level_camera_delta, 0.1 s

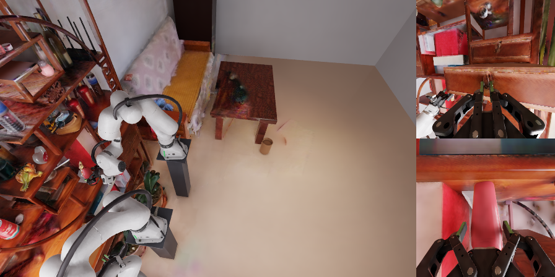R -844 1264 697, -87 47 10, -11 0 -99, 91. L -644 1450 210, -87 24 43, -44 -1 -90, 17. Camera 1499, 0 78 63, 100 0 0

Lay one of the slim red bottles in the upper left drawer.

R497504498500500500501 L521500499500501500483
